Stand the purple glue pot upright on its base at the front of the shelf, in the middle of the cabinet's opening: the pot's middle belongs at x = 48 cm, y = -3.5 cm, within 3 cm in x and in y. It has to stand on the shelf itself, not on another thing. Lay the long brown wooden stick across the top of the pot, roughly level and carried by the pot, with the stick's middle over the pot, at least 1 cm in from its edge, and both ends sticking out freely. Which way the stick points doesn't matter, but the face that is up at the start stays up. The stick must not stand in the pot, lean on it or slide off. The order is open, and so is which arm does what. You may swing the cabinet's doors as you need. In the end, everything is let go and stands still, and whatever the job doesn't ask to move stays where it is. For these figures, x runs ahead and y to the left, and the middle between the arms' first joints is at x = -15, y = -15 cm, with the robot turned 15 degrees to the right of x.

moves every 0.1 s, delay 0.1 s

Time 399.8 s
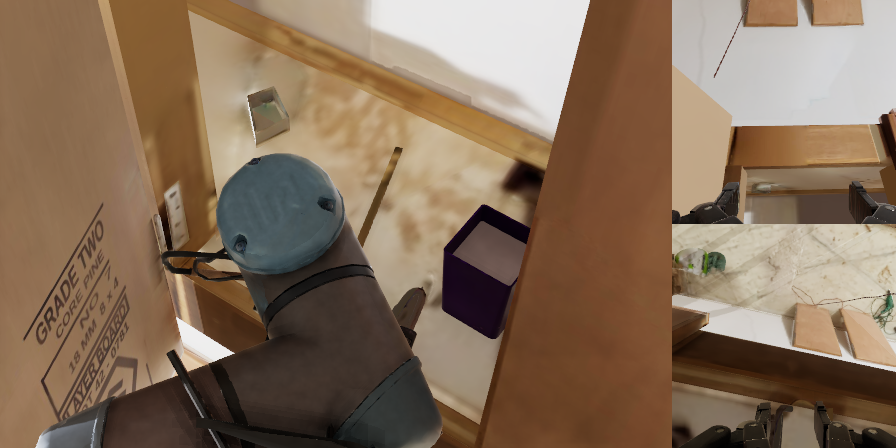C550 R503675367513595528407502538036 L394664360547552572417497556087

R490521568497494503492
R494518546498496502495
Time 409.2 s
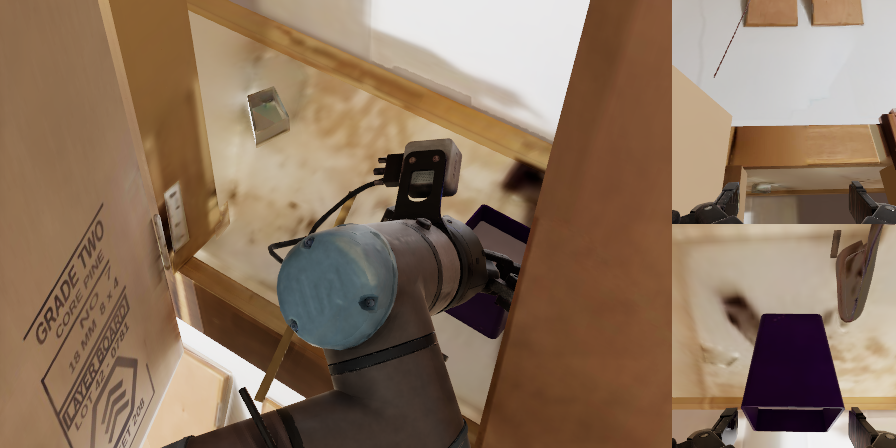C550 R539664383548564561421500562087 L394664360547552572417497556087

R506511507
R503507504
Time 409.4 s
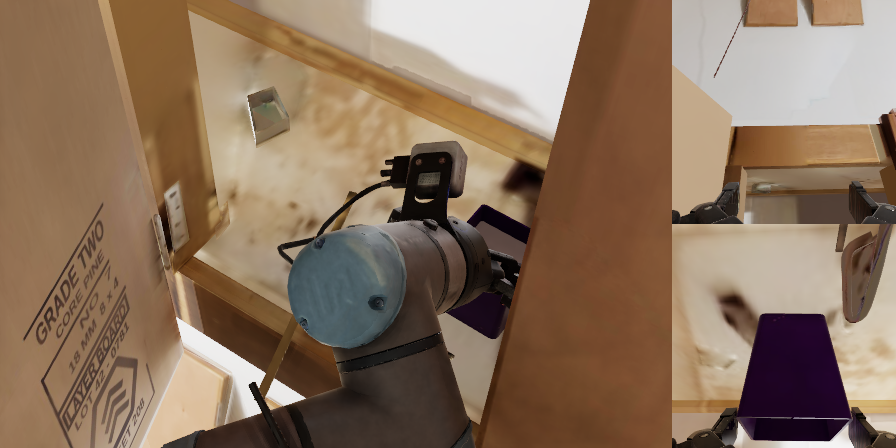C550 R540666384548564561421500562087 L394664360547552572417497556087

R502505502
R501503501
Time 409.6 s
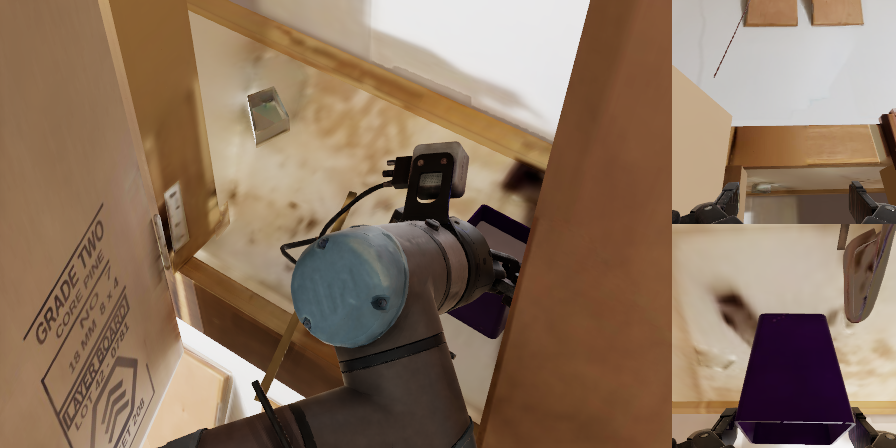C550 R541666384548564561421500562087 L394664360547552572417497556087

R501502501
hold
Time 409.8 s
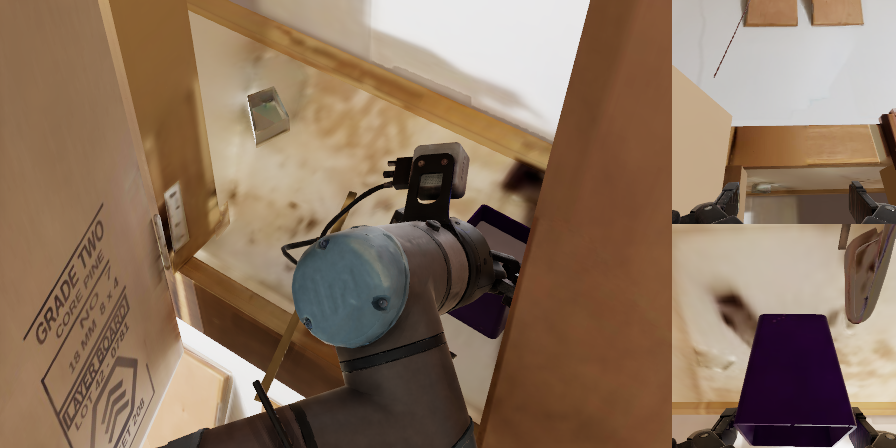C550 R541667384548564561421500562087 L394664360547552572417497556087

hold
hold
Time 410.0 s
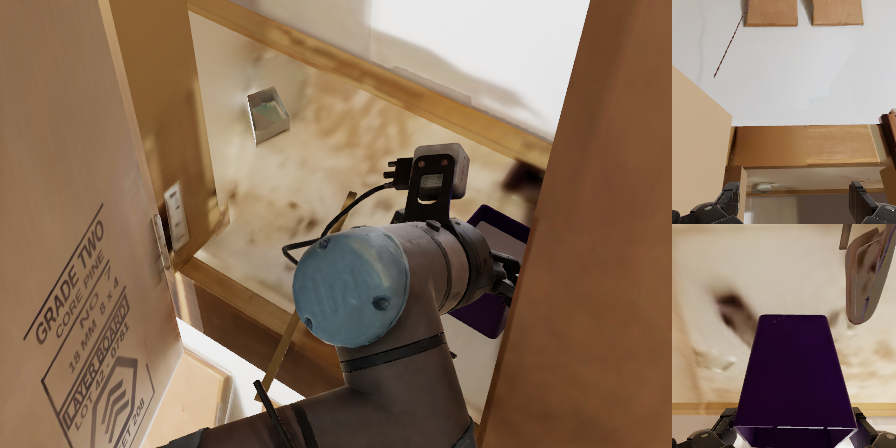C550 R541667384548564560421501562087 L394664360547552572417497556087

hold
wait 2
R500499500500500500460
